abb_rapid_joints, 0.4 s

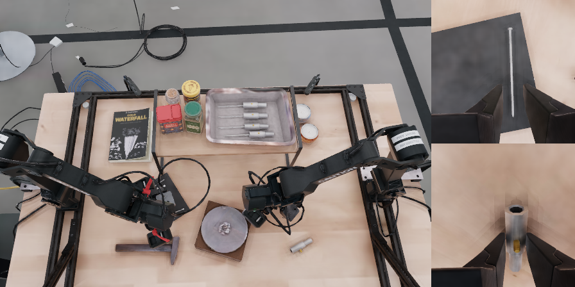R joints 9 106 59 -35 12 -128, -12 -118 19, 18 16 -97, -72 69 -2, 16. L joints -18 88 43 -32 -12 -37, -57 181 44, 13 -29 -95, -94 -35 -2, 16. Camera -296 31 1046, 42 -1 -91, -3 -100 0
T_ROB_R: MoveAbsJ [8.9,106.2,59.3,-34.8,12.0,-128.5], vmax, fine, tool0;
T_ROB_R: g_MoveTo 15.7;
T_ROB_L: MoveAbsJ [-18.5,88.0,43.2,-31.8,-11.8,-37.0], vmax, fine, tool0;
T_ROB_L: g_MoveTo 16.5;

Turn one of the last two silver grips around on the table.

T_ROB_R: MoveAbsJ [10.0,105.2,61.9,-40.4,13.1,-119.2], vmax, fine, tool0;
T_ROB_R: g_MoveTo 0.0;
T_ROB_L: g_MoveTo 16.8;
